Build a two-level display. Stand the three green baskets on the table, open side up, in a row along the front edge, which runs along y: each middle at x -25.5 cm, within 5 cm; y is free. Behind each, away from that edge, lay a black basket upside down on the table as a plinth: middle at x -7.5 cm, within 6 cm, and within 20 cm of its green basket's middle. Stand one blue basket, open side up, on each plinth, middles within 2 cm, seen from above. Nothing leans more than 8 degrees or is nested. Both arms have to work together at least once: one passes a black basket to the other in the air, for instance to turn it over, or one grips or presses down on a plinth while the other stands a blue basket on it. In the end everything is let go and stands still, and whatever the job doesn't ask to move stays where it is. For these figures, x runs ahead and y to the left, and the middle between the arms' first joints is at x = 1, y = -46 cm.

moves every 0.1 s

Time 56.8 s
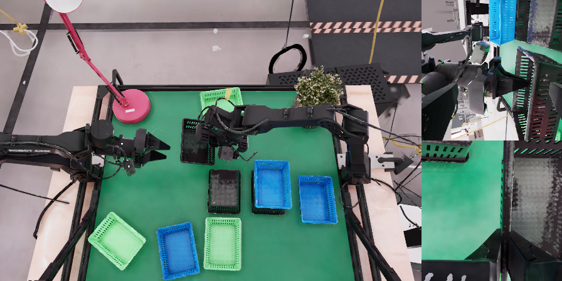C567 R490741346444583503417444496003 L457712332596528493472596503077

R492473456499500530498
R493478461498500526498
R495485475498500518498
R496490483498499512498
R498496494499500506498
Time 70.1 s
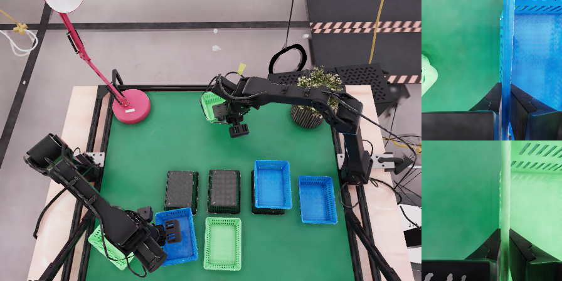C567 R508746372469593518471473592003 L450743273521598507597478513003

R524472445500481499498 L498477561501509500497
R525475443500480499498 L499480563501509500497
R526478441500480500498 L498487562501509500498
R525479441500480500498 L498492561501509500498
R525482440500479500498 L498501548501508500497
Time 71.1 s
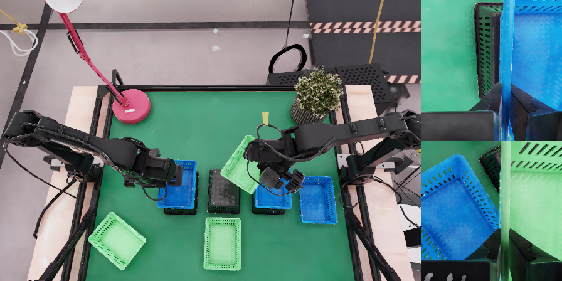C567 R532727313466594493417473549003 L450738312522598502597478494003

R527495438500479500498
R527497438500479500498
R527500438500478500498
R527502438500478500498
R524509444500481500498
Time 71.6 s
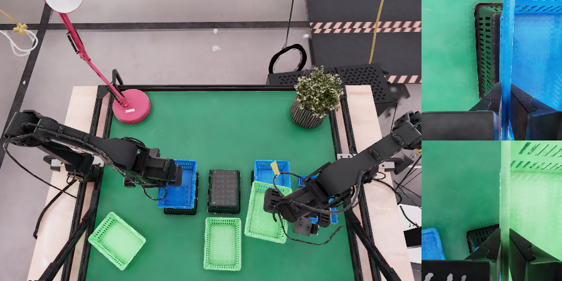C567 R545727283471594480405474515003 L450738312522598502597478494003

R521515448500483500498
R515525464500488500498
R511532475500492500498
R504540489500496500498
R501543496
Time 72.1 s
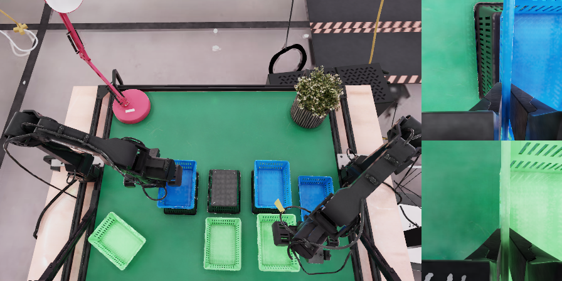C567 R550739269474594476404473499003 L450738312522598502597478494003

R499541500
R500535499
R500525499
R500516500
R500507500
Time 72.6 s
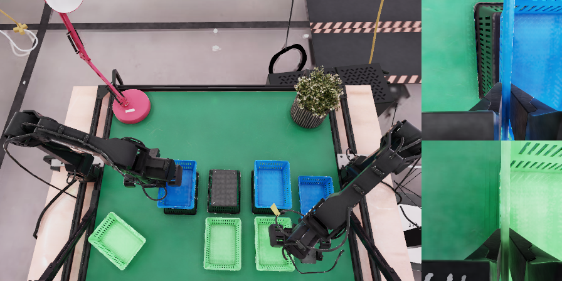C567 R550755269474594476404473499003 L450738312522598502597478494003

hold
hold
hold
R500502500 L500503499
R499505500 L500506499
R500509500 L500509500
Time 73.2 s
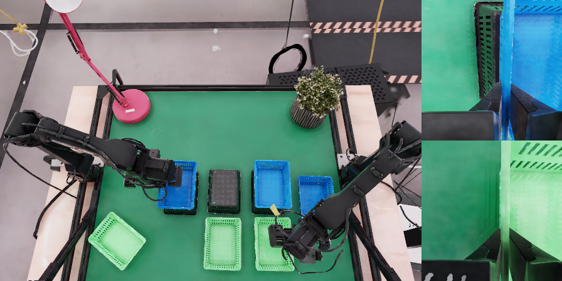C567 R550757269474594476404473499003 L450740312522597502597478494003

R500511500 L500511501
R499509500 L501510500
R500509500 L500508500
R501505501500501500522 L500505500500500500521
R501502501500500499522 L499501501500500500521
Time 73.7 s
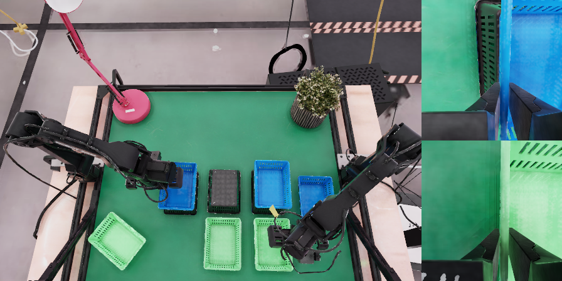C567 R550760269474594476404473499013 L450743312522597502597478494013

R501493502500500500517 L497493500500500500517
R504487503 L495486500
R508478507502497500500 L493477498500504501500
R511472509504494500500 L490472497500508502500
R517471511510485501510 L486475491502520502508
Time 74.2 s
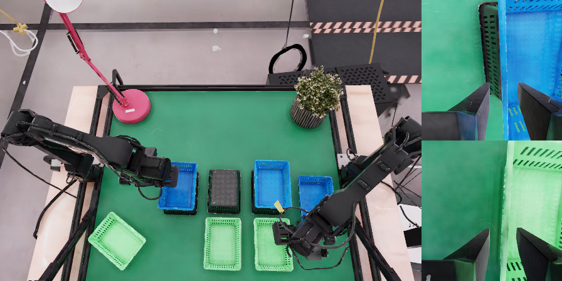C567 R553752271476594477404474495022 L447735311521598502597479488023

R522474512514477501510 L484481486502531503508
R526481512519466501506 L482491480503542504505
R528487513522460501500 L480498478503549505500
R530492512524456501500 L480503476502552504500
R529493512524456500500 L480505476501552503500
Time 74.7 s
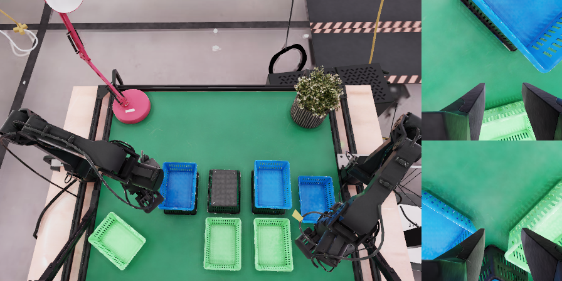C567 R565742277483599497426485435031 L438730304513599492565486426030

R529496512524456499500 L480507476500552502500
R528498512524456499500 L479508476499553502500
R525499510521461498500 L479510476497553502500
R522501509518466498500 L480511476496552501500
R515502507513476498500 L483512479496546501500
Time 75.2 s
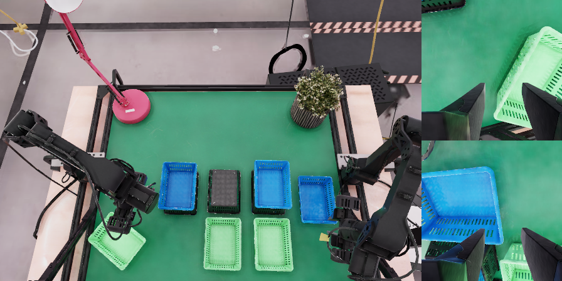C567 R577740281481596521487518403031 L430734294498598482481482403030

R509501505509484499500 L484511482496541500500
R504501503504494499500 L489509487497528500500
R502501501 L492507491498518501500
L497503497499508500500
hold
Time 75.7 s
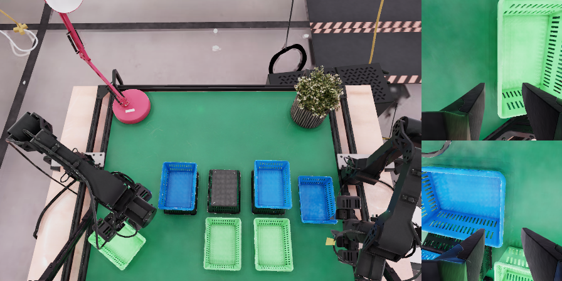C567 R579741281479595525501525403031 L426738288489597480440477423030

hold
hold
hold
R498505502 L500505499
R497510502 L499510497
R494521505 L497521495
